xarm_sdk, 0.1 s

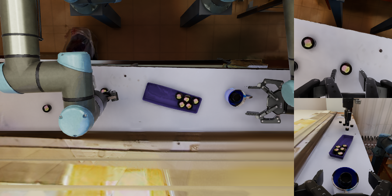R -424 -340 88, -3 88 -47, 100 4 0, 87. L -410 175 53, 0 -1 -100, 17 -98 1, 48. Camera -253 1 848, -21 1 -98, 0 -100 -1
right.set_servo_cartesian([-424.0, -340.0, 88.3, 179.9, -62.1, 92.4])
right.set_gripper_position(849)
left.set_servo_cartesian([-410.4, 175.5, 53.3, 179.7, -0.2, 10.0])
left.set_gripper_position(462)

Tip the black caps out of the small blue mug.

right.set_servo_cartesian([-423.9, -333.8, 74.3, 179.7, -62.1, 92.6])
right.set_gripper_position(846)
left.set_servo_cartesian([-410.3, 175.4, 53.5, 179.7, -0.3, 10.0])
left.set_gripper_position(466)
